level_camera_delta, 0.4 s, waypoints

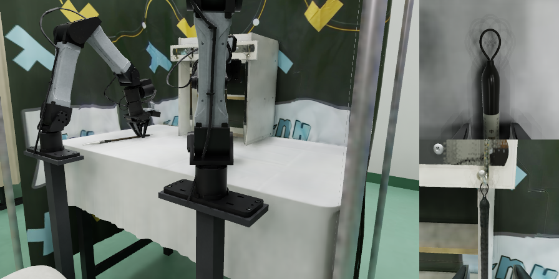R 85 -37 936, 49 -17 85, 86 -2 -50, 24. L -281 223 1172, 14 98 14, 73 -1 -68, 23. Camera 237, 0 20 98, 100 -1 0

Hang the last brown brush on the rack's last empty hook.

R500500500500500500499 L501505503501500499501
